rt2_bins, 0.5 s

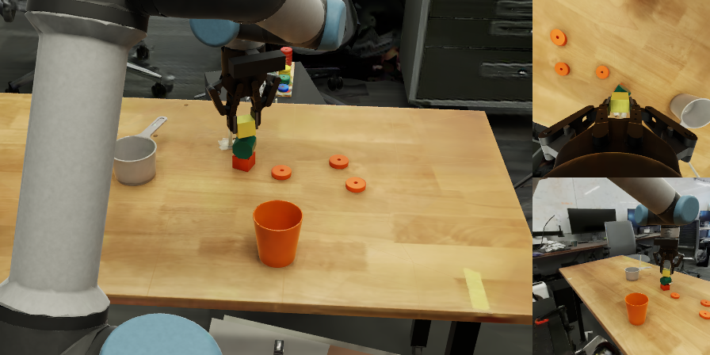R 673 22 97, 0 0 -100, -48 88 0, 32. Camera -432 -143 757, 81 9 -58, 11 -99 0

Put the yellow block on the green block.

0 128 128 128 128 129 128 94
